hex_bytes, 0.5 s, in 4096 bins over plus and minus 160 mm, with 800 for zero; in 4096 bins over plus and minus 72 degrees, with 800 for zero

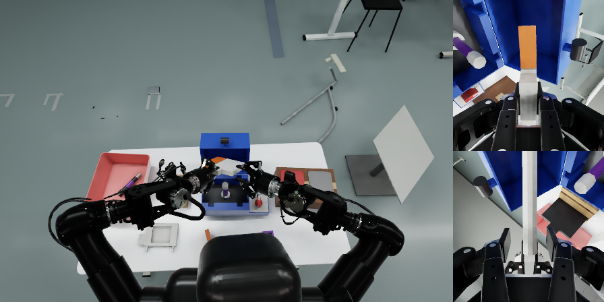R 37 865 393, -69 48 54, -9 69 -72, 46. L -49 868 403, 45 67 59, 10 -69 72, 19. Camera 1157, -1 87 49, 100 1 0

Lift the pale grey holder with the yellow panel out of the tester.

7FD8047FF8008008007BF7FE7FD808800800800FFF
